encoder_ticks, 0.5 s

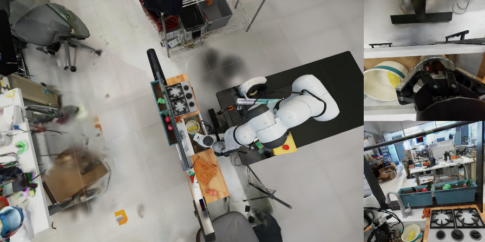R joints 13 69 -4 -102 17 171 -6, 544 69 44, 0 -1 -100, -1 100 -1, 50. Camera 721 45 1360, -4 -15 -99, -96 27 0
2197,2835,2007,886,2240,3995,1981,50

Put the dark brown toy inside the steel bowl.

2199,2831,2006,883,2240,3993,1983,11
